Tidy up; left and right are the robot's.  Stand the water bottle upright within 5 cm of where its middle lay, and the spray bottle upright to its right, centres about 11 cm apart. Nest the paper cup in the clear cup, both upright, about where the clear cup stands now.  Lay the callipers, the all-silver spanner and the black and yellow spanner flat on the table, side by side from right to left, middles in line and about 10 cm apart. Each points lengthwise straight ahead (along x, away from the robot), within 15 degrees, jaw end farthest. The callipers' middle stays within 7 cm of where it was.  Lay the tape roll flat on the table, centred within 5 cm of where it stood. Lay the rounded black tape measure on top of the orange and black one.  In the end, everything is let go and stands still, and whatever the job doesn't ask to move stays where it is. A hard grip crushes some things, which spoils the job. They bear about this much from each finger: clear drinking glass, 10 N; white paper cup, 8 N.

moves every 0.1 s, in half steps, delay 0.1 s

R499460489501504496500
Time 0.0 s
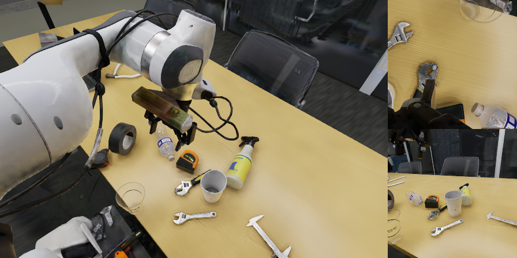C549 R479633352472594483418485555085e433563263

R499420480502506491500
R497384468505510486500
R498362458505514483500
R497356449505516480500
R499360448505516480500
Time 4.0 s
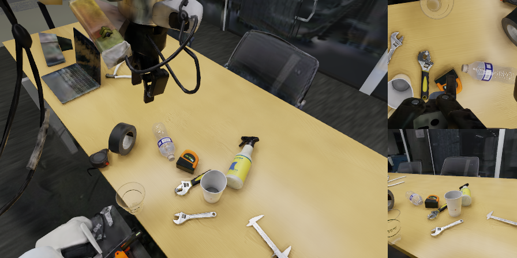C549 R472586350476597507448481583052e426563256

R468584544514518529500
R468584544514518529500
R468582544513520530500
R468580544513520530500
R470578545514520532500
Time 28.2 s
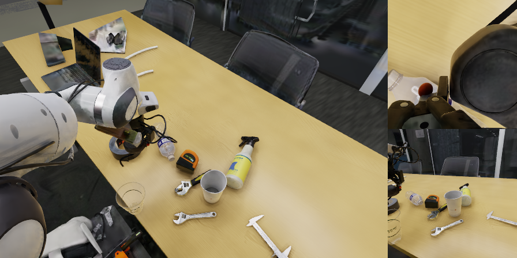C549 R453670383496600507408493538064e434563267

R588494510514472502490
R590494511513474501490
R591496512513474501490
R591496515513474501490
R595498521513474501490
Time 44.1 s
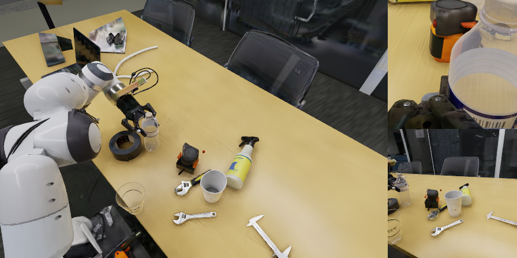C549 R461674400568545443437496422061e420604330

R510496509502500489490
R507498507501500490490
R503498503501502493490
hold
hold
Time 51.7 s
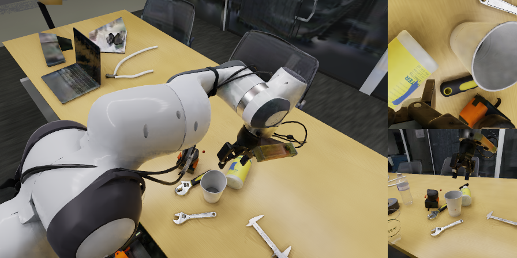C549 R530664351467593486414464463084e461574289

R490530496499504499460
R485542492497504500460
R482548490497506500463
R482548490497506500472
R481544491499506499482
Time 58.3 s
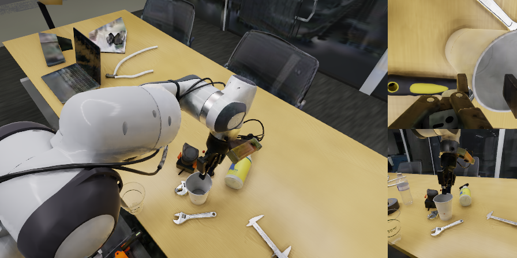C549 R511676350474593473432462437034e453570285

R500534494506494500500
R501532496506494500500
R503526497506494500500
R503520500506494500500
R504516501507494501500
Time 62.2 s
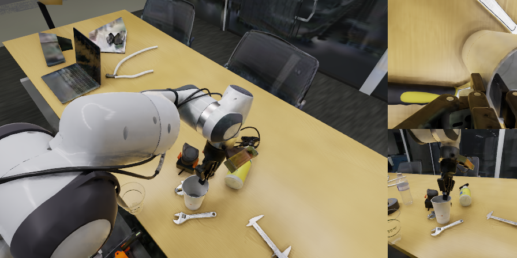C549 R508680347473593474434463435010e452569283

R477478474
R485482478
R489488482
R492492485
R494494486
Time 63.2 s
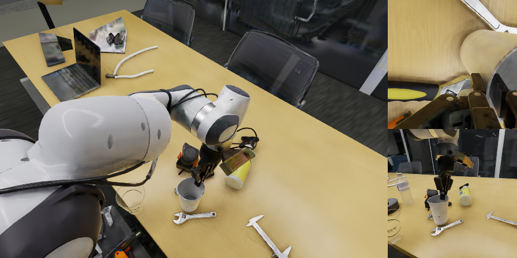C549 R505677343474593475434464434010e449567279

hold
R503504503
R502504504
R503504506
R503502506
R503502503
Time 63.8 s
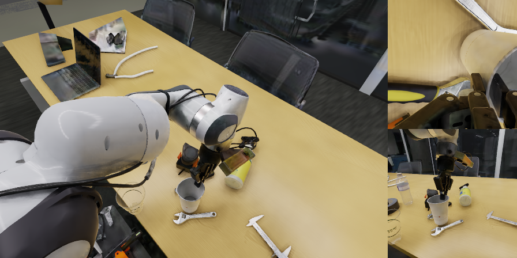C549 R505677343475593475433464435010e448566277

R503502503
R503502503
R503502503
R496492496
R491480489
R488462486
R484444482
R468406482500508500500
R454376483501514499500
R434362484503524497500
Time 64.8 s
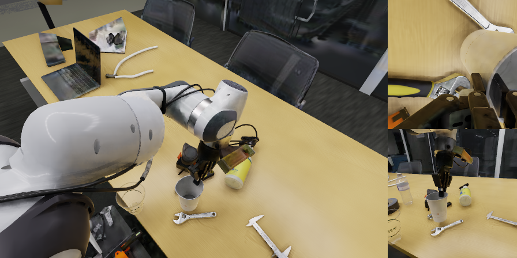C549 R503669342475594476431465437010e445565273

R418362483504532496500
R408384482504534496500
R401408481504534498500
R393438482504534501500
R387456482506534503500
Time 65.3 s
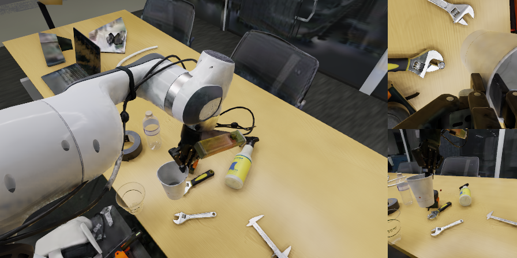C549 R491649341477596482418471451010e436563259

R383472481506534503500
R383480481507532504500
R410488483507522504500
R419492486507520504500
R429496490507518504500
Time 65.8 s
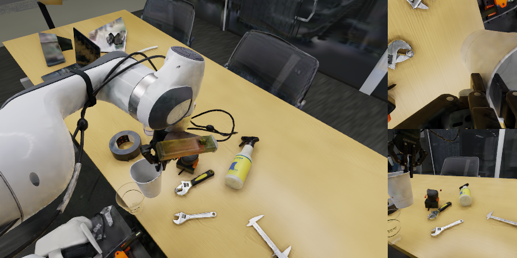C549 R474645338476596486410472465010e428564247

R432498495507518504500
R440498497507516504500
R448502498507512504500
R456504498507510504500
R462506501507508504500
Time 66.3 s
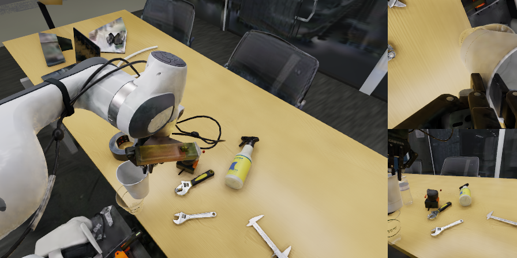C549 R466646337475596489408473472010e424565241

R463506502507508504500
R465504503506508505500
R465504503506506505500
R466504502506506505500
R470500503506506505500
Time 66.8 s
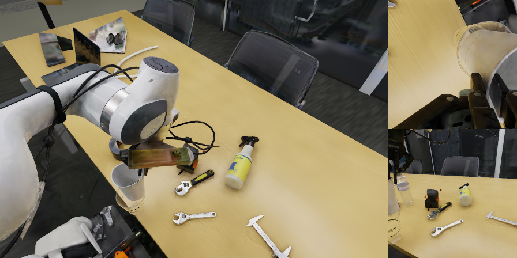C549 R463648337475596490407473475010e422566239

R476498503507504504500
R480494504507502504500
R482492505506502505500
R482492505506502505500
R483492507504502504500
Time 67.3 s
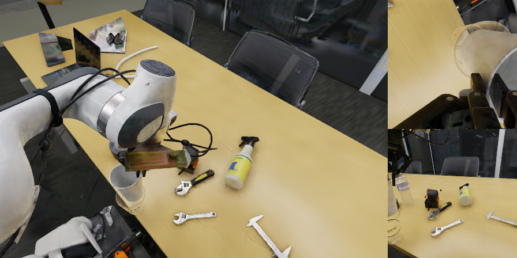C549 R462649337475596491407473476010e422566238

R486494504
R490496502
R494498500
hold
hold
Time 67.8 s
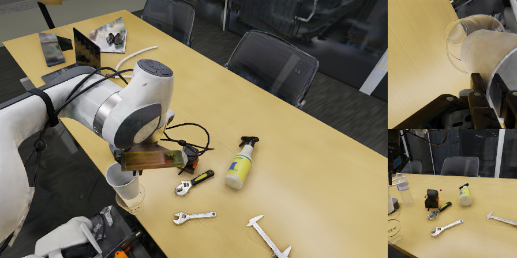C549 R460648337473596493407473476010e421567237

hold
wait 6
R503522500
R501542499
R500556497
R500558497
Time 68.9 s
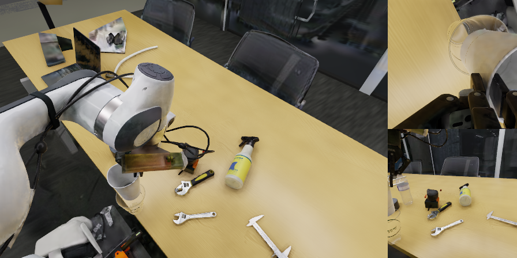C549 R460652337474596493406473477010e421567237

R500550497
R500532500
R500526500
R501520501
R500522500
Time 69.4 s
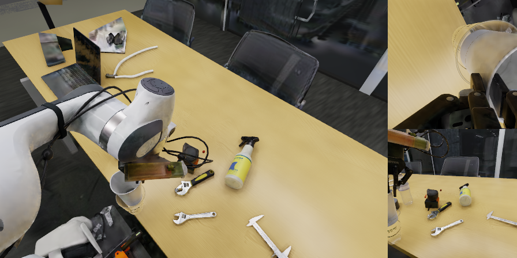C549 R460659336474596493406473478010e421566238

R499522501
R499522501
R500522503501494501500
R501518501501494501500
R501512501503494503500
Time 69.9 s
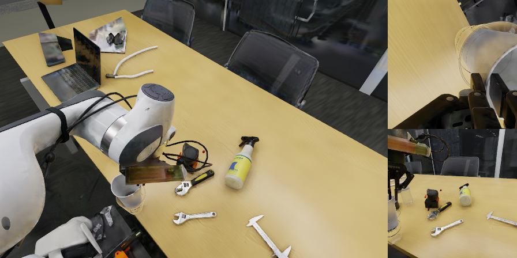C549 R460662336474596493406473479010e422566238

R500506500503494503500
R500504500503494503500
R500502500501494501500
R501502501501494501522
R501500501501494501522
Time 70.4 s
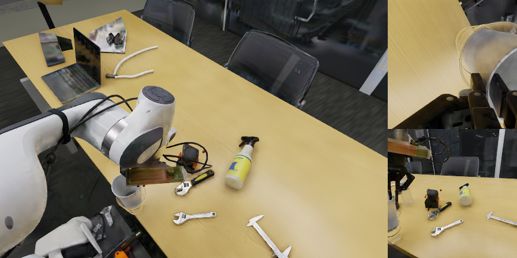C549 R460663336474596493406473478013e422566239

R501500501500496503520
R501500501500498503510
R517464502
R533426503500498500500
R558430493500498497500
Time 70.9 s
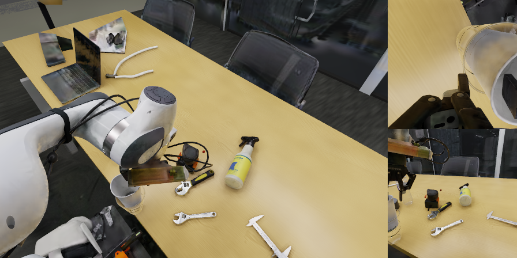C549 R461661337473596495407473476032e422566239

R575450479498496496500
R589484464497494494500
R591508456495492493500
R593518457495492493500
R593522463495492490500
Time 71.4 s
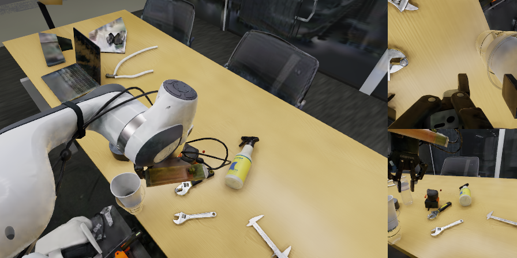C549 R475657333475597497407475473032e423566240

R596524465497492489500
R596524468497490489500
R597522467497490489500
R597522467498490490500
R597522467498490490500
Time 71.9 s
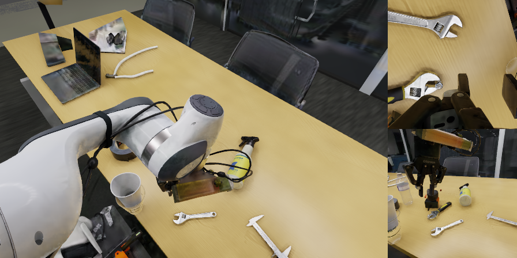C549 R491662327479598498407479468032e426565243

R599522465497490489500
R600522466497490489500
R599522468497490489500
R599522468497490489500
R600524466497490489500
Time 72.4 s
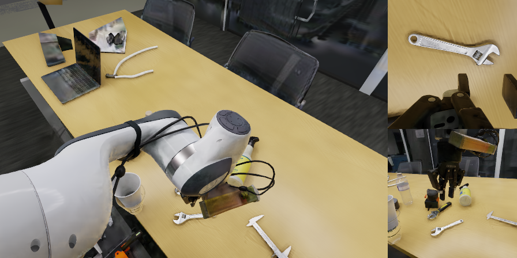C549 R507667322483599499408484464032e431564248

R599524465497490489500
R599524465497490489500
R599522465497490489500
R600522466495490488500
R600522466495490488500
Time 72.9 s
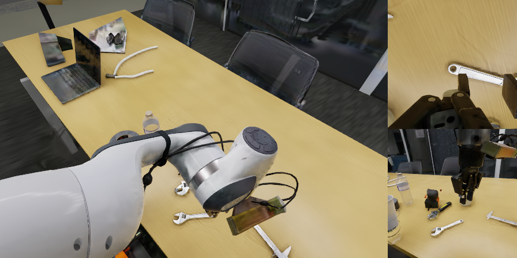C549 R523672316489599501409490459032e437563253

R600524466494490489500
R597524467495490490500
R600524466495490490500
R599524468495490490500
R598524469495490493500
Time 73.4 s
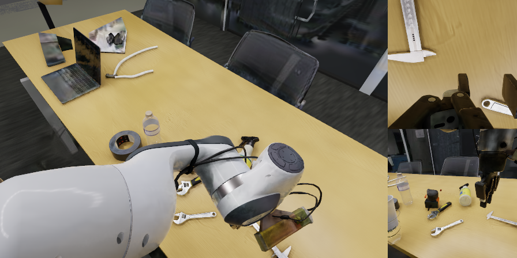C549 R540677309495600501411496455032e444564259

R592524475495492493500
R583522483497494494500
R570518488498494496500
R549512496
R541508499
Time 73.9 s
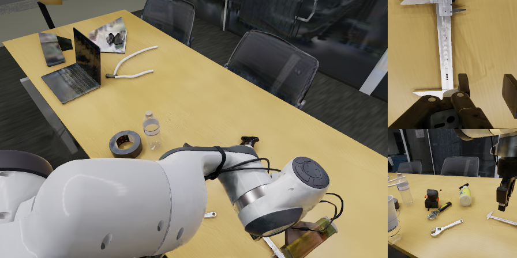C549 R553681304498600500413498451032e451565265

R535504500
R533504500500498497500
R531504498
R528504499
R527504500
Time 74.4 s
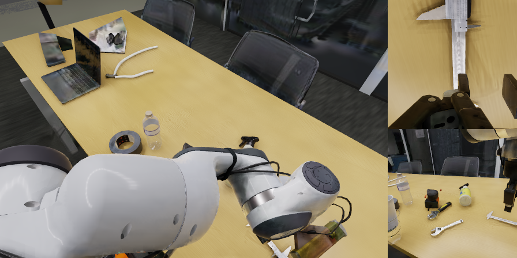C549 R558682302499600500413499451032e455567268

R526502502499496499500
R526502502
R520502505
R516500506
R510500507
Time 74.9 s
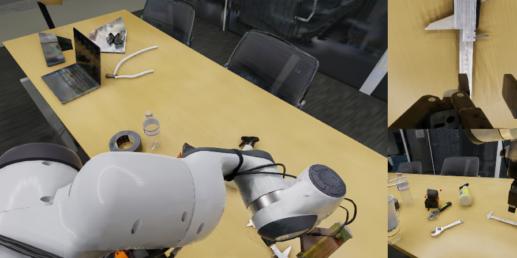C549 R561683301499600500414499449032e457567270

R507498507
R507498507
R506496508
R505498507
R503500506
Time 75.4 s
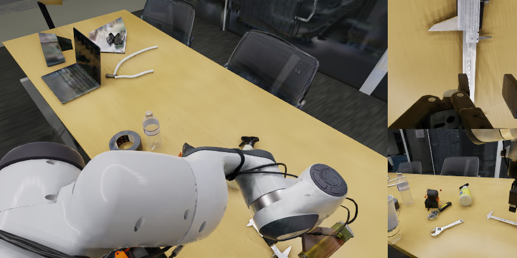C549 R562683302500600500414500449032e457568270

R499500504
R499500504
hold
hold
hold
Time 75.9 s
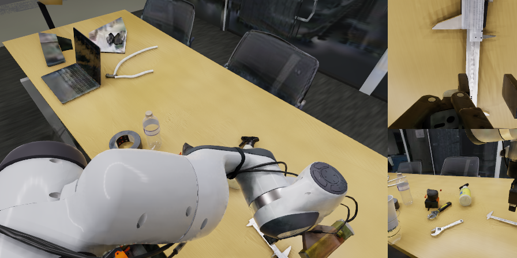C549 R562683303500600500414500449032e458568271

hold
hold
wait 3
R499524499501498501512
R500548500501496501512
R501568499500496500509
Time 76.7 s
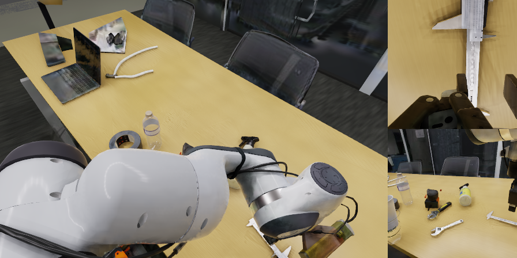C549 R561684303499600500414499449044e459568272

R504574496
R507570495
R506548497
R506536497
R504530498
